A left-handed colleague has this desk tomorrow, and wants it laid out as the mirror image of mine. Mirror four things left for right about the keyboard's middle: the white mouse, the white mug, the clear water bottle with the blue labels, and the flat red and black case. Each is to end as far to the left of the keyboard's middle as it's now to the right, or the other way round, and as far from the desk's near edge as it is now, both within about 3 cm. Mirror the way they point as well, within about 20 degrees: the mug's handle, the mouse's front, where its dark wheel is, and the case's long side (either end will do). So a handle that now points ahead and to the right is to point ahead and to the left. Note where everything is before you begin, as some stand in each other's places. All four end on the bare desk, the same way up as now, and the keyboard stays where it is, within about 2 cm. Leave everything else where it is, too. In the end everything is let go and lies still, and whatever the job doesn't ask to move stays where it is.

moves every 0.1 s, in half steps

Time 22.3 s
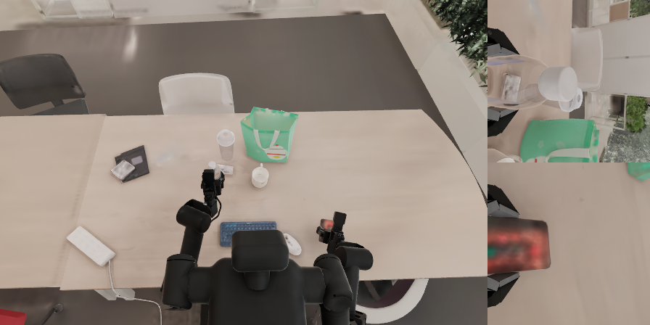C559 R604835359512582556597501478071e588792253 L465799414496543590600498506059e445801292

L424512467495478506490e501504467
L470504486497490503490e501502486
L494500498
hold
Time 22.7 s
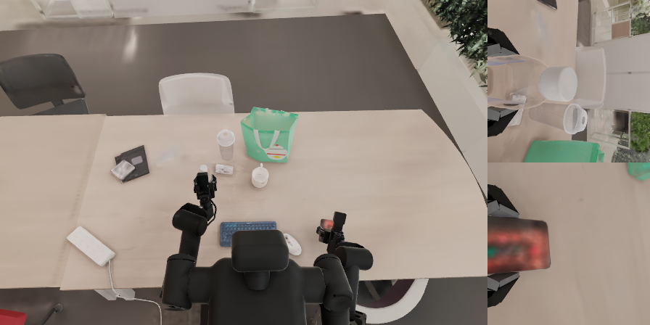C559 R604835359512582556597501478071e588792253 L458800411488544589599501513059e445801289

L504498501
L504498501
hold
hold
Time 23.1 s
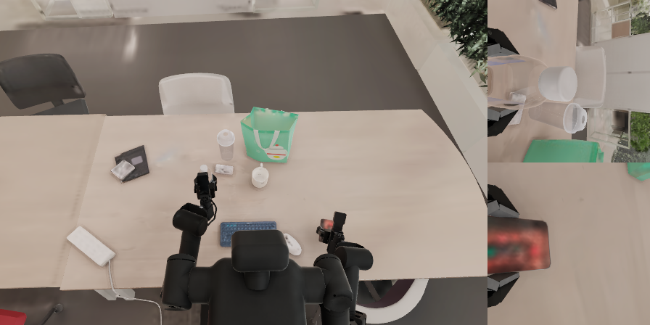C559 R604835359512582556597501478071e588792254 L459800411488544589599500513059e445801289

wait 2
R493502505e500502503
R475506521502498504490e497506513
R449514541504496508490e494512526
R423516561507494513490e492518539
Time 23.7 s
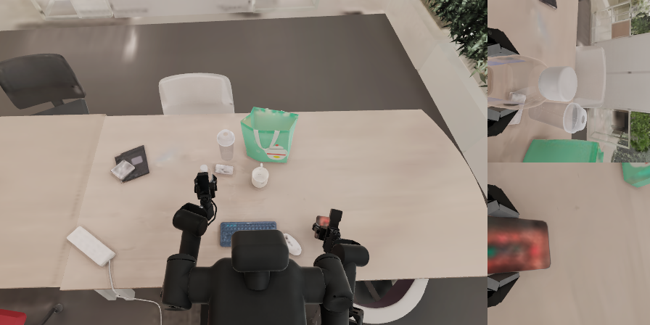C559 R597836365508581558598505479071e587794258 L459800411488544589599500513059e445801289

R395518577507492516490e489522552
R374518586507490516490e486524566
R353514590506488518490e484522574
R336510586505486517490e481520582
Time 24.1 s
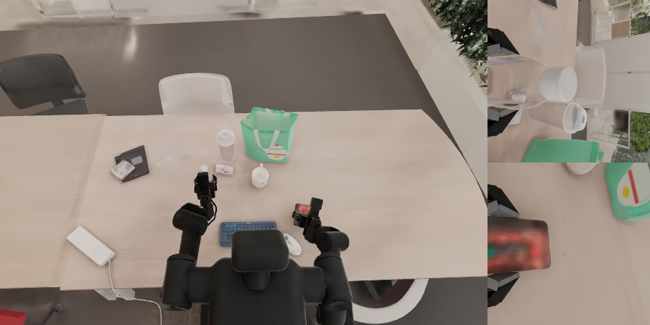C559 R572839382496578562597517485071e584798270 L459800411488544589599500513059e445801289

R325506580503484515490e478516588
R320504568501484511490e479512591
R324504556499484504490e477506592
R332508540497482500490e479500591
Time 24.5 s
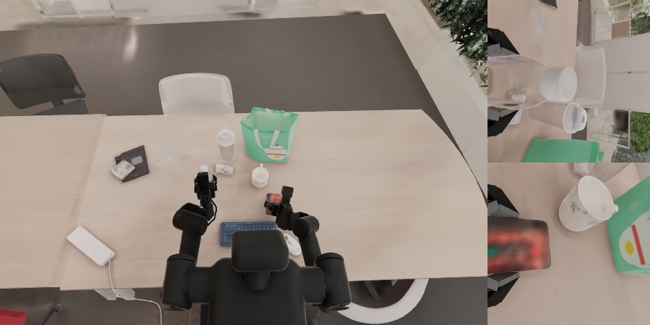C559 R538840395485577562597524494071e580800288 L459800411488544589599500513059e445801289

R349510525497484495490e478494588
R372514513496486489490e481490582
R392518503495488483490e482486577
R419522499498490480490e484484572
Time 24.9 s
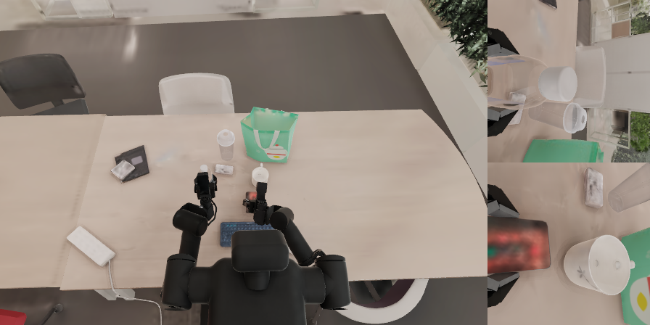C559 R514843398487580558599516501071e576798304 L459800411488544589599500513059e445801289

R438522497498490480490e487482561
R461524497499494479490e489482552
R480520499501496480490e490484541
R487516497500496484490e492488529
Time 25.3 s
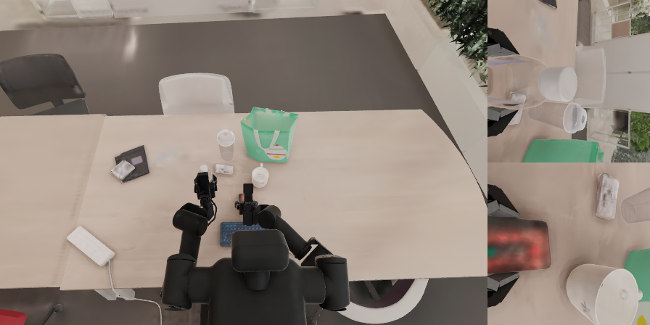C559 R507847398495582557600503504071e574795313 L459800411488544589599500513059e445801289

R494510498500498490490e495492519
R498504499e498496509
R501504498
R503504500
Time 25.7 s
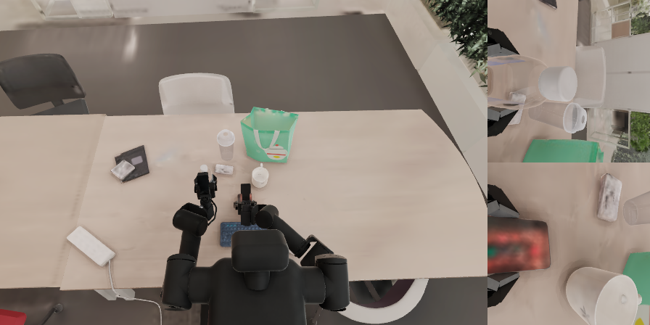C559 R506847398497582558600501505071e574794315 L459800411488544589599500513059e445801289

R504504498
R503504497
R501504498
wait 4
R501502498 L500512500
R501504498 L500524497
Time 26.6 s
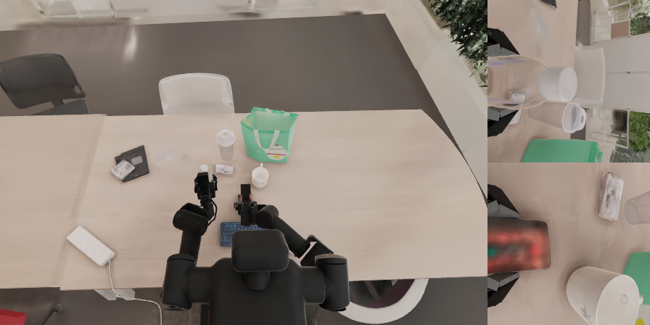C559 R506847397497582558600500505071e574794315 L459801411488543589599500513059e445801288

R501506498 L499536494e467494481
R501506498e512492514 L499530494e460494486
R501506498e515490520 L498530496
R503504503 L501532496
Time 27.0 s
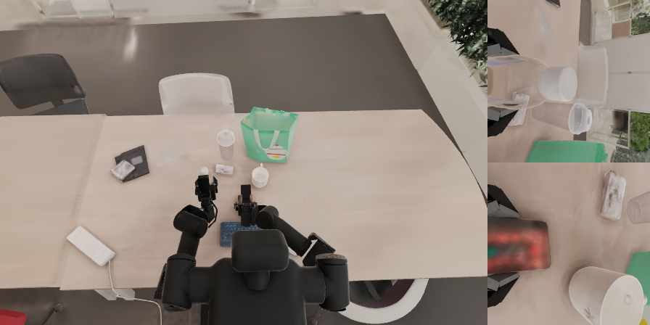C559 R506849397497582557600500505071e576793317 L459806411488543589599500513059e440800286

R500502503 L499538494
R502504501 L499536494500502500490e470494486
R500502503498500499490 L498532496e468492489
R502504501e507490516 L497534495
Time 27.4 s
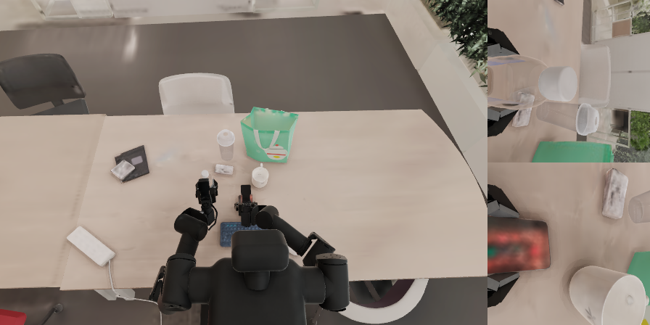C559 R506850397498582557600499505071e576793318 L459812410489543590599499513059e436799284

Re509490517 L499534494
R502502504 L499536494
R499504502 L499536494
L498528496e483494496
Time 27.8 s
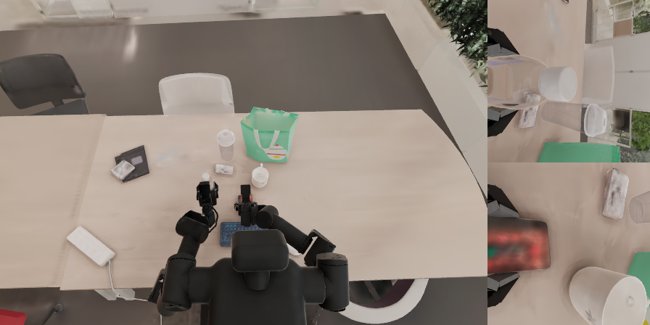C559 R507850397498582557600499505071e577791320 L459817410489543590599499513059e436799282

R498504499 L498528496e481494498
R498506499e508492512 L497530497
R498506499e510492513 L500528497
R504506498500500500526 L497518497499500502525
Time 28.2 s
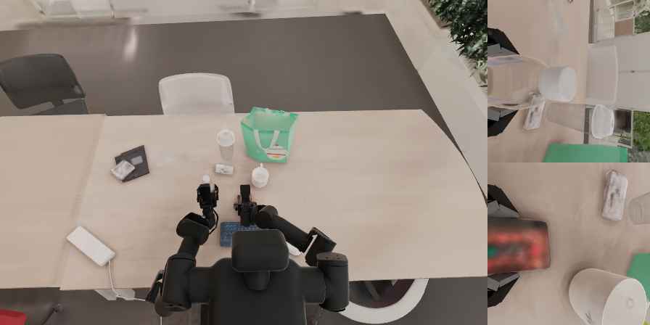C559 R506850398497582557600500505072e578790321 L459822410489543589599500513060e434799282

R504506498500502500526 L498508499500500500525
R503506497498500499522 L498504499500500500521
R500504497498500499506 L497506497499500502506
L497506497
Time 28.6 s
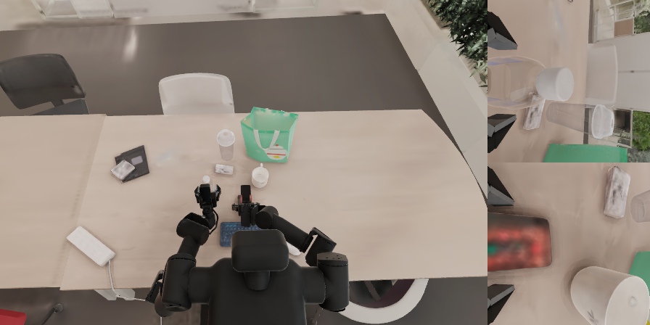C559 R507851397498582557600499504096e578790321 L459822410489543590599499513082e434799282

L498504499
L498504499
R500490497499500502511 L500494484500500500525
R499482494500500500511 L503484471500500500525
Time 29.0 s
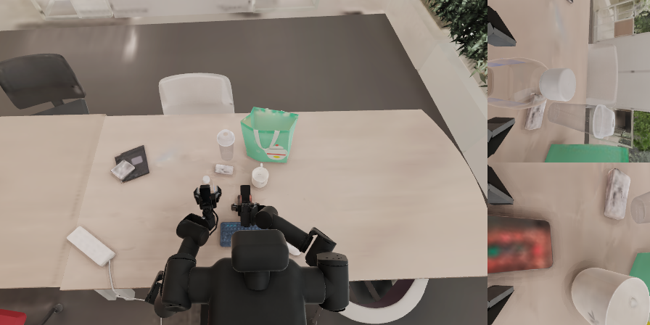C559 R506850397498582557600499505101e578790321 L459822408489543589599500513095e433798280

R503470493502500501508 L507472457500500500518
R507466488 L507464447500500500505
R515456481 L518454443
R519450477e534492502 L529448441
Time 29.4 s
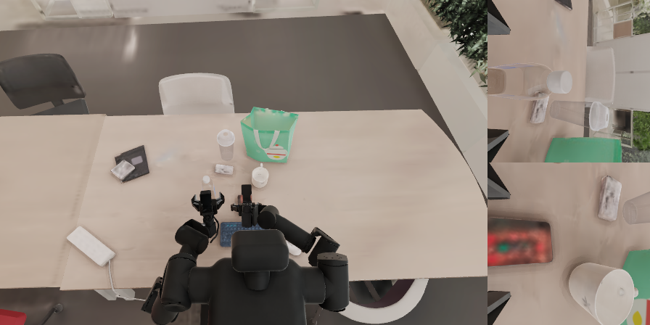C559 R508842393498582557600500504107e582790320 L461814397488543589599501513107e432797273

R531452471e545492495 L546450465e507502495
R541456468 L560458486e519510521
R527478478 L541472500
R511494493 L519486502
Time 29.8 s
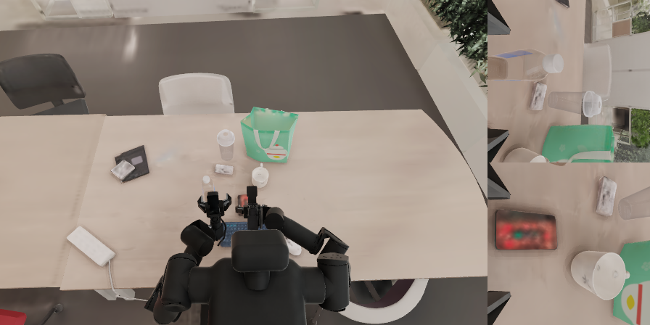C559 R513835389497582557600500505107e589789318 L469808394488543589599500513107e434798274

L503496503
L502496501
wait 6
R507504498e505500497
R525512494499496502500e524500483
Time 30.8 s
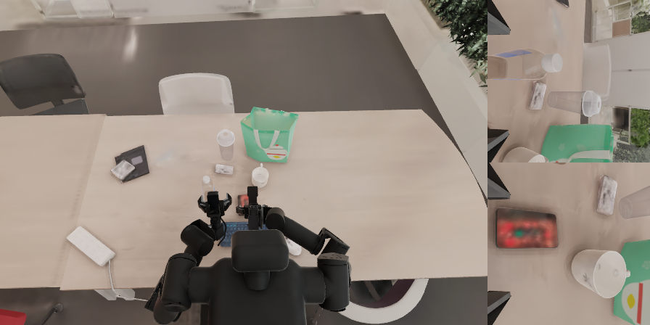C559 R514836388497582557600500505107e591789317 L470807394489543589599500513107e435798274

R550520489499492504500e549500465
R579526481502490504500e572494445
R597530465502486504500e591486432
R607528450499480502500e601472422
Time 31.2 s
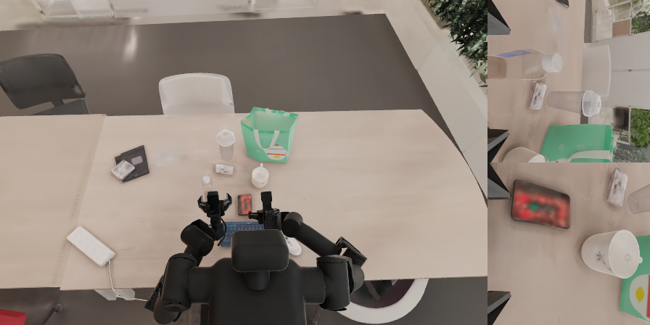C559 R529841383488582557599504516107e606786306 L470807394489543589599500513107e435798274

R612520436500474497500e603454419
R611510422498470493500e604438422
R602502408493464492500e596424428
R586494402490460490500e586414441
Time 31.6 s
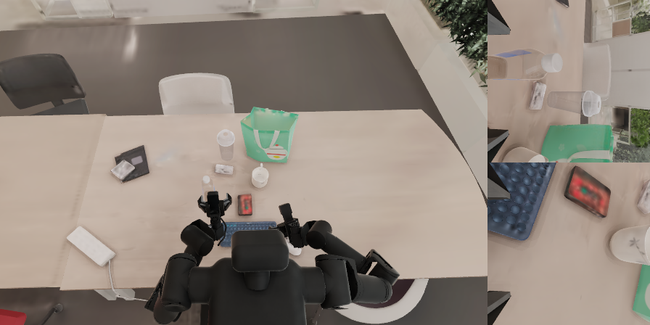C559 R550842367477584550592501539107e626774292 L470807394489543589599500513107e435798274

R573492399489458488500e573410456
R556488404486460489500e558414469
R546488414486466489500e542424483
R530490434489472491500e530442491
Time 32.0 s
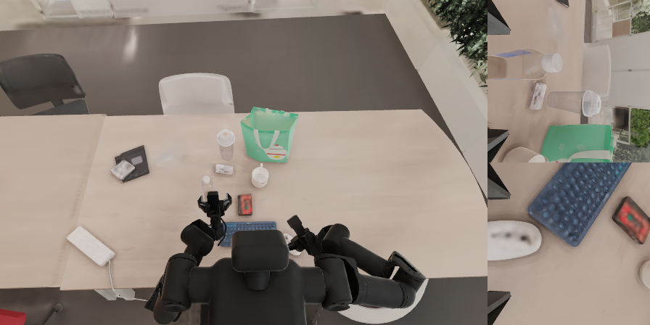C559 R561840349472590535578500562107e637758286 L470807394489543589599500513107e435798274

R517494460494482495500e515464497
R507498485498494499500e507486498
hold
hold
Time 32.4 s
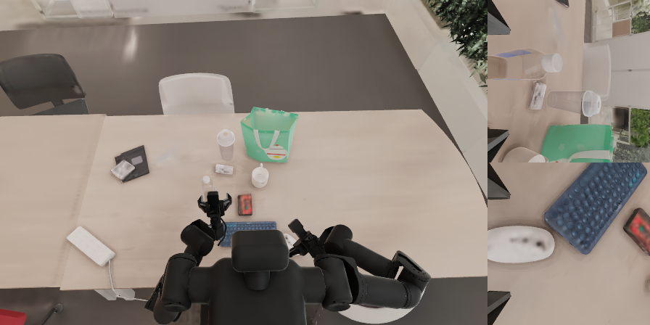C559 R562840345472591531575500566107e638754286 L470807394489543589599500513107e435798274

hold
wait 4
L507510503497500497500e504502508
L531538509488500493500e513506526
L563572514475502490500e524510550
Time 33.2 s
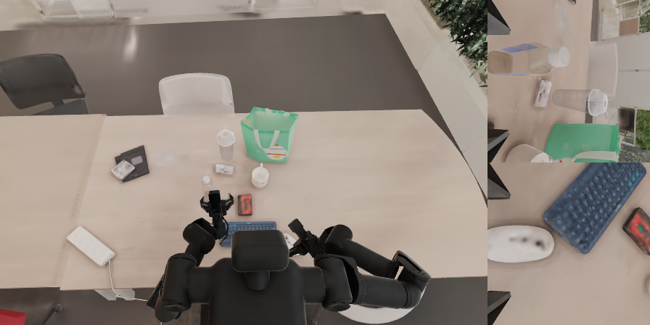C559 R562839345472591532575500566107e638754286 L474813395490550586599497513107e437799278

L591592514468504489500e535512572
L608596512463508491500e541508584
L613594506460510496500e544502592
L605578500460510502500e543494593
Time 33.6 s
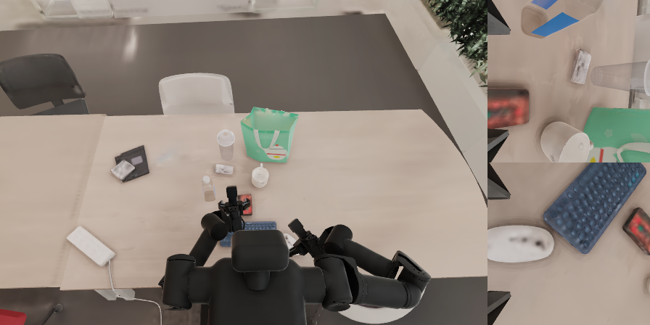C559 R562839345472591532575500566107e638754286 L495832395497572569599495510107e444800294

L588560496468510505500e538490584
L565542496477510507500e530488565
L537524496485506506500e519490541
L516508500495504503500e508496519
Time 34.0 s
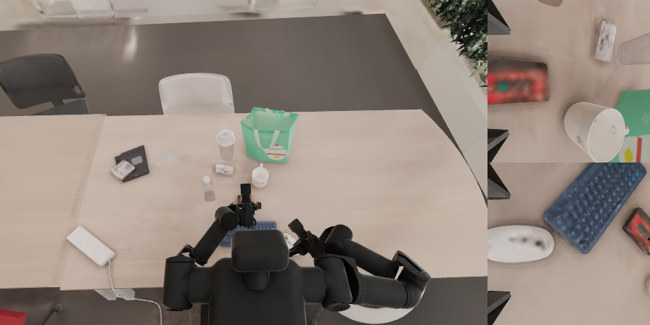C559 R562839345472591532575500566107e638754286 L506839394497582558600500505107e449798305

L502504501
L500504500
hold
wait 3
R497510500 L497512503
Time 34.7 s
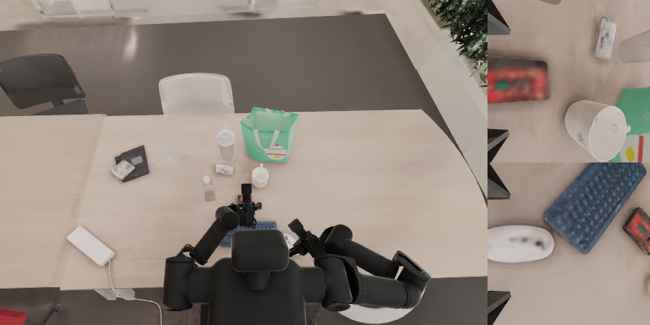C559 R562840345472590532575500566107e638755286 L506840395498582558600500504107e450798306

R496522502500498500500 L497524507
R491530498 L495530506497498500500
R492524501 L496524505e485492516
R492524501498498499485 L499522507500498500495e481492518
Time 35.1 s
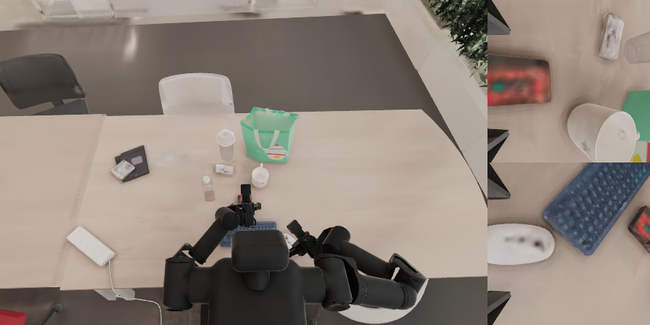C559 R562845346472591532574500567105e636759285 L506845396497582557600499505107e448798307

R493526502498498499485 L495526509502500501495
R493524502499498502488 L498526506
R493522502 L498522506
R493520502 L499520507
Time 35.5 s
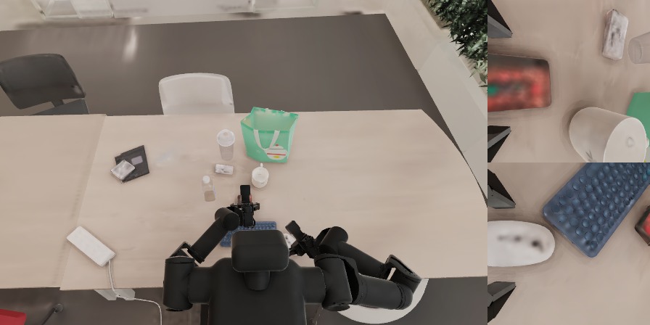C559 R561850346472591531573500568091e635762285 L505850398497582557600500505102e447797309

R493512502500500500460 L502512504500500500460e492494514
R496504502500500500460 L503502500500500500460e490494512
R497500500500500500460 L499500502499500502460
R498500499500500500460 L500500500500500500460
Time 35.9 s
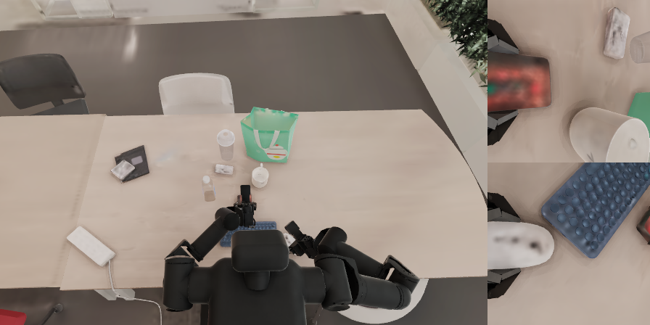C559 R561850347472591531573500568059e634763285 L505851398497582557600500505072e446796310

R498500499500500500460 L501500498500500500460
R498500499500500500460 L500500497500500500460
R498500499500500500460 L501500498500500500460
R498482499 L500482500
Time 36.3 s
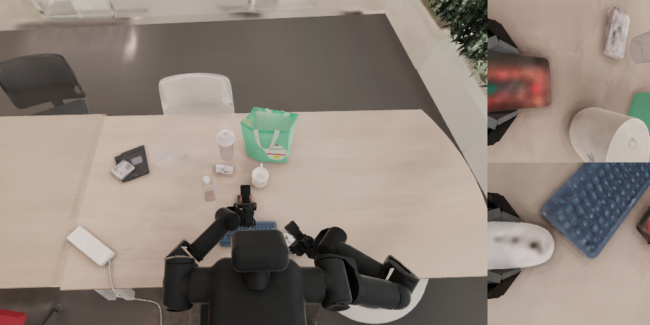C559 R560850346472591531574500568059e634763285 L505850398497582557600500505072e446796310

R498464499 L500464500
R494444511 L495444496
R489436514 L489434491
R467432538 L474436469e458496489
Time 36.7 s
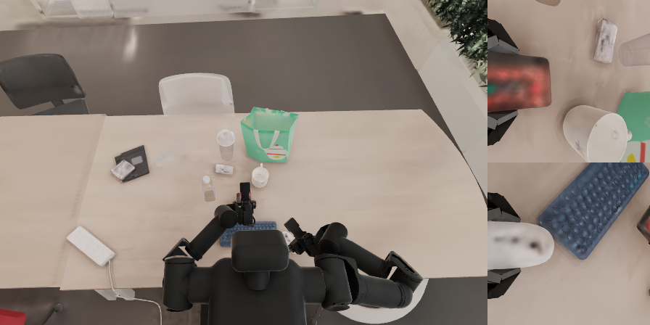C559 R558840347472592529574501568059e634763288 L504839395497582557600500505072e443796310

R450438552 L462442449e444498473
R440442559 L457452445
R447450557 L463458447
R470470537e478516544 L477476471
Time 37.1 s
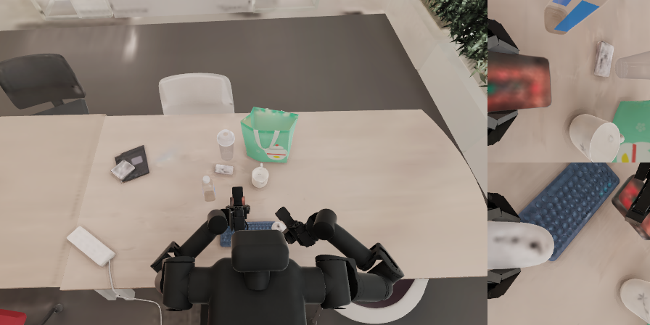C559 R548830355472591530574500568059e626773297 L496830385497582557600500505072e434795304

R489488517e501494521 L495492491
R503498503
hold
hold
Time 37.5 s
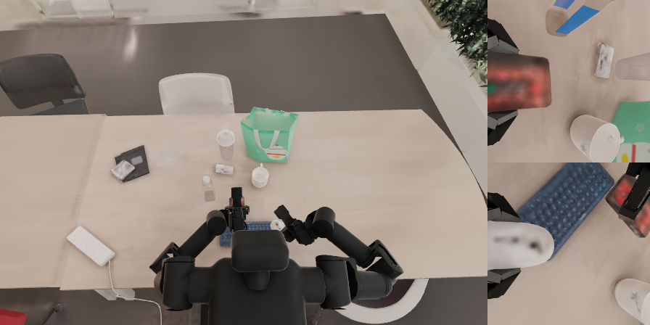C559 R547830356472591531573500568059e625773299 L496830385497582557600500505072e433795303

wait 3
L497500500e494498501
L488504498e482492501
L477508497502504501490e460484502
L465508495503506500490e442474502
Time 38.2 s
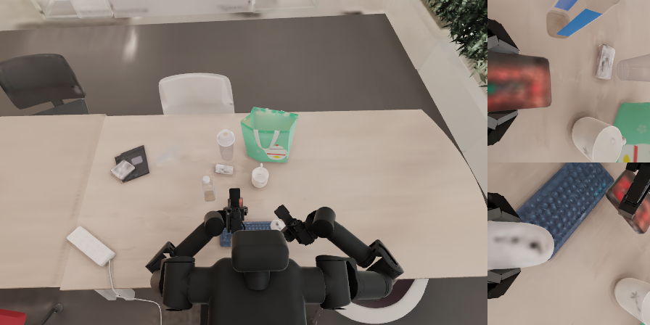C559 R548830356472591531573500568059e626773299 L493831384498582557600499504072e428793303

L453510491503504500490e428464501
L442514487503504503490e416454499
L431516481500506503490e410440497
L418516475e404428492
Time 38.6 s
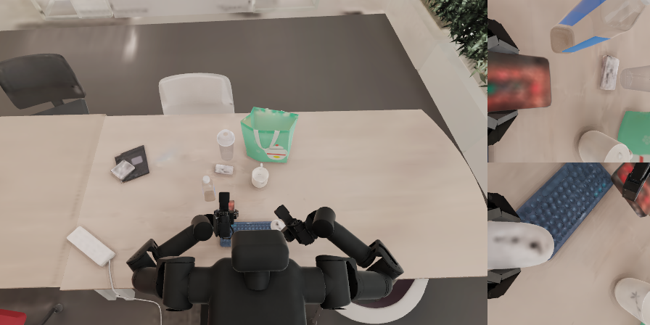C559 R548830356472591531574500568059e626773299 L481834381501581558600499501072e411783302

L403514471e402414488
L394512463497500503490e407402482
L386506460495496503490e413392477
L377498458495492503490e423384472
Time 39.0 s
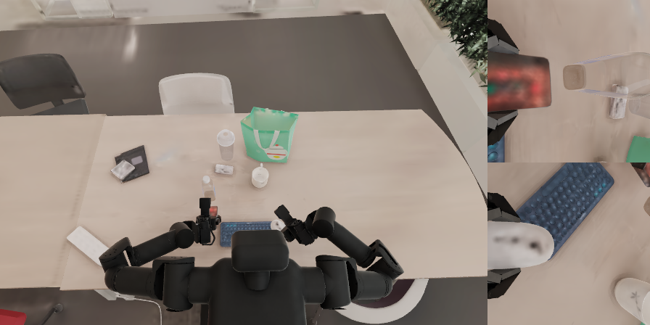C559 R548830356472591531574500568059e626773299 L460836373499583556600499503072e393763298

L373490457496490502490e435378463
L371482456496486502490e447376457
L374472456497482503490e461378456
L379466457500480503490e473382453
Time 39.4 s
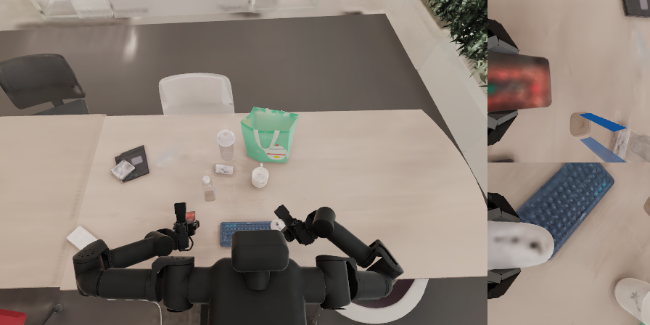C559 R548830356472591531574500568059e626773299 L435831365493584554599499513072e383739290

L387462458502480501490e485392452
L399460463503480503490e495402455
L412462466502482504490e501418460
L431466471503486503490e505434465
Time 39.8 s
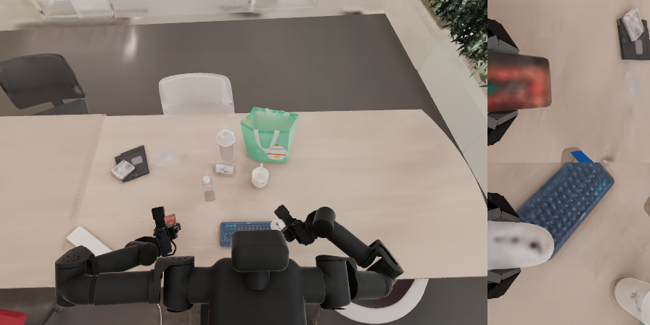C559 R548830356472591531574500568059e626773299 L416824357485583554596500526072e381721282

L448470482504488501490e506450474
L468482489502492501490e504472485
L487492497e502488494
L496496502
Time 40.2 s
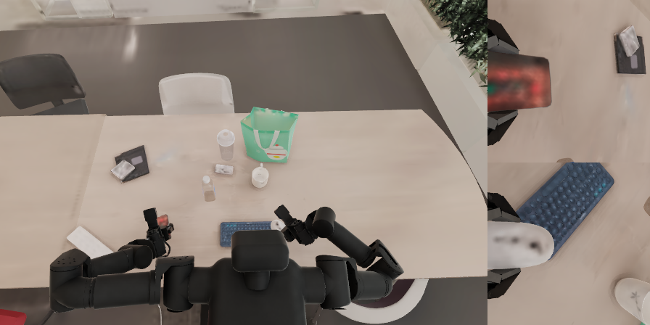C559 R548830356472591531574500568059e625773299 L411821355483582554595500530072e382715279

hold
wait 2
R492502509500504503490e495506503
R475508534501512506490e479520514
R450518562501522511490e455538531
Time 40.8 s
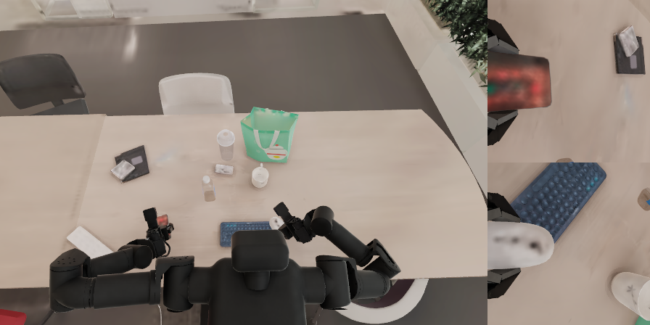C559 R545830362471590534578501563059e622775301 L411820356482582554595500531072e382715279

R424524585500532516490e434548544
R407530597499538514490e414550559
R391532597496538512490e396546573
R383530591494536508490e385534580
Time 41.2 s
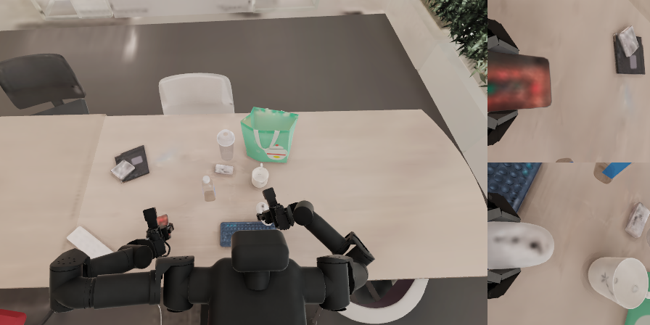C559 R526836382474587541592509538059e605784313 L411820356482582555595500531072e382715279

R379526580493532499490e375520582
R383520566493528492490e375504579
R392512549496524489490e383492570
R413506532497518488490e399484555
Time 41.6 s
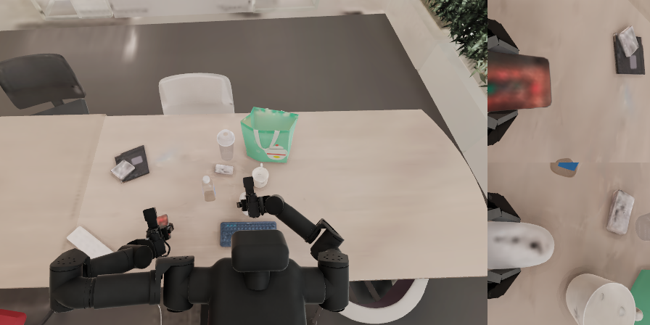C559 R505839395488590542598505518059e582786327 L411820356482582555595500531072e382715279

R435500520497512488490e422482540
R461498510499506492490e452486525
R482500503e480494509
R496502499
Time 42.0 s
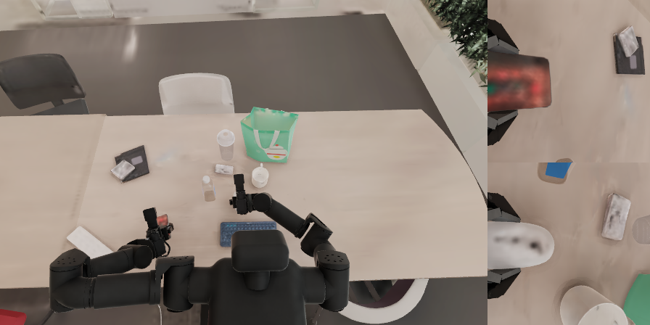C559 R499839397494591542599500513059e573784332 L411820356482582555595500531072e382715279

R497502497
R497502497
R497502497
R497502497
R497502497
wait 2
R498506499 L501512498
R498510499 L501524498
R500512497 L503532497
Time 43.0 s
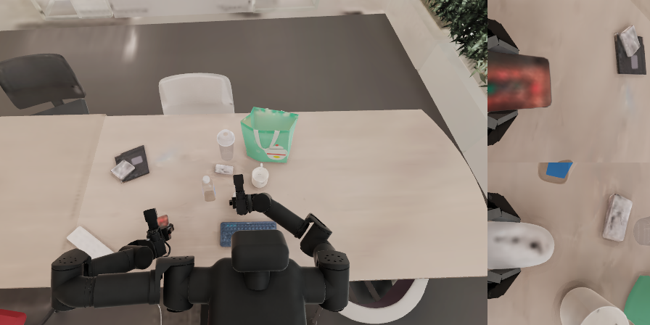C559 R499840397494591542599500514059e573783332 L410823356482582555595500531072e382717280

R500510497 L501526498
R500510497e509488515 L501526498
R500512500e510486516 L501530498
R506510505 L503532497
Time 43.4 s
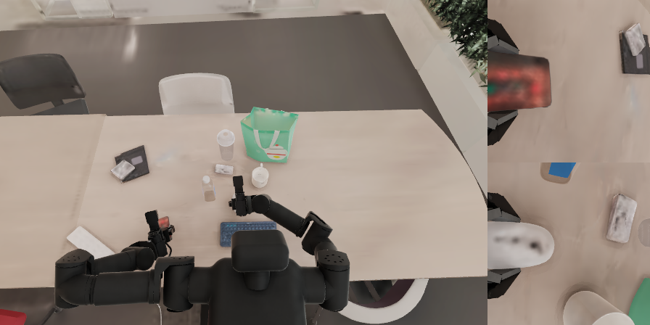C559 R498843396494591541599501514059e574782333 L410828356482582555595500531072e381722282

R505510504 L503532497
R503510503 L503528497
R503512503 L503530497
R502512501e504490511 L501530498
